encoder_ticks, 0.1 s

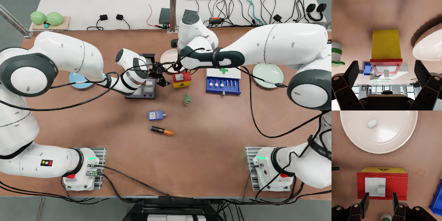R joints 31 36 14 -90 -10 125 38, 512 -52 143, -1 1 -100, 18 -98 -1, 43. L joints -4 39 -41 -116 -54 175 -79, 497 37 99, 12 -64 -76, 99 16 2, 88. Camera -11 32 940, 33 2 -95, -1 -100 -3
2399,2458,2212,1023,1937,3466,2477,43,1998,2497,1580,730,1431,4040,1153,88

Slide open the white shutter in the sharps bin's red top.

2403,2463,2208,1027,1933,3466,2481,44,2012,2513,1558,744,1414,4043,1164,88
